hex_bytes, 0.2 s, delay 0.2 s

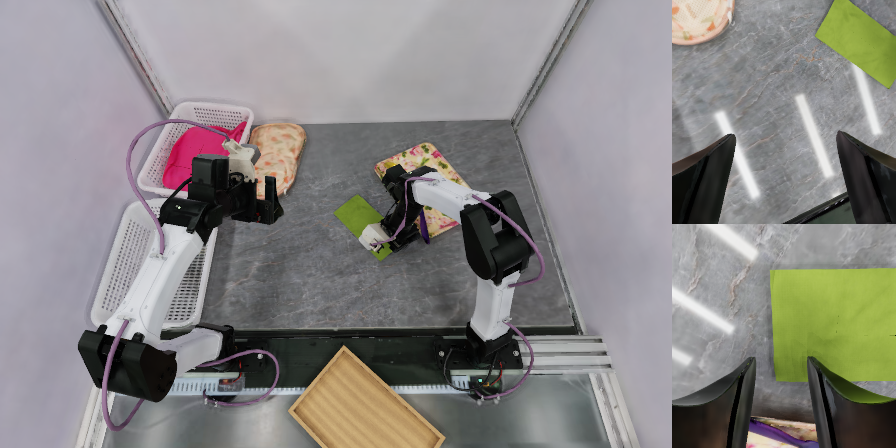R 140 920 454, -26 94 -22, -64 0 77, 42. L -189 728 453, 37 68 63, 92 -21 -32, 85. Camera 940, -2 87 49, 100 3 0

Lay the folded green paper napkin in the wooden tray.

7E87FB834800800800819800800800800800800000
